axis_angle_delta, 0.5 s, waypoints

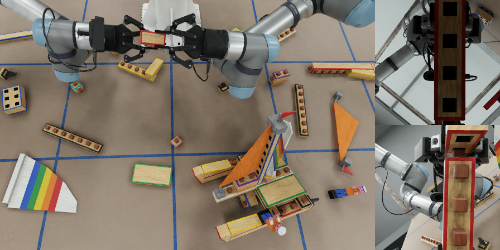R 313 -57 241, -3 99 -16, 79 -8 -61, 32. L 400 -36 344, 3 -99 15, 78 -8 -63, 32. Camera 851 -9 816, -41 6 -91, 5 100 5

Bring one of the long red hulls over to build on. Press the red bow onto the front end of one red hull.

right position: 0.0 0.0 0.0; gripper: 0.0
left position: -0.3 -0.1 -0.5; rotation: 0.84 -0.54 -0.06 0.1; gripper: 0.1
